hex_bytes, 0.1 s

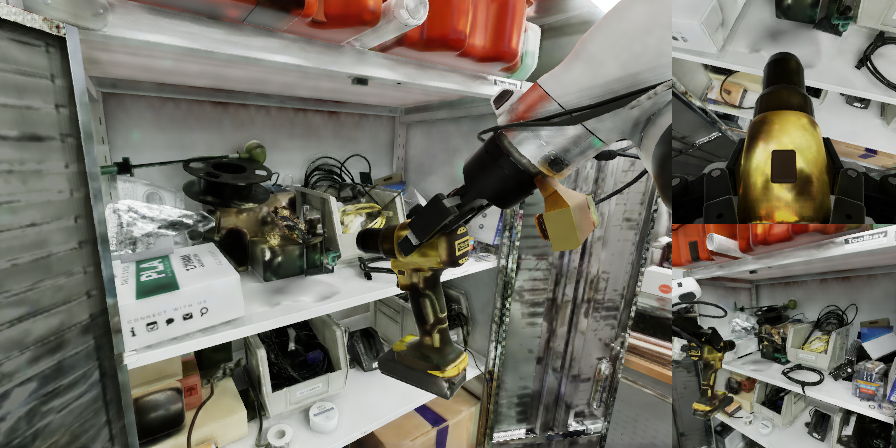R 112 119 426, -50 72 48, 70 1 72, 59. Camera 275, 0 22 98, 100 -1 0

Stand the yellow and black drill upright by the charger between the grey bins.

77C8538597F67EF815C8C
